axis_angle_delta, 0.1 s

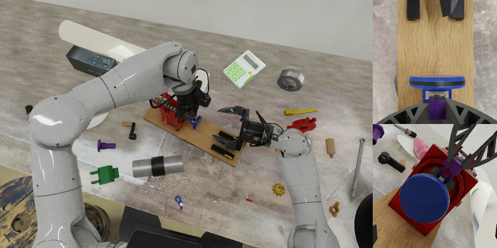R 482 -63 113, 10 98 -18, 80 2 60, 89. L 480 34 155, -6 -23 -97, -96 27 0, 19. Camera 105 -29 965, 38 9 -92, 23 -97 0

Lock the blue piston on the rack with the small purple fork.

right position: 0.0 0.0 0.0; gripper: 9.0
left position: 0.0 -0.1 -0.1; rotation: 0.70 0.02 -0.72 1.3; gripper: 0.0
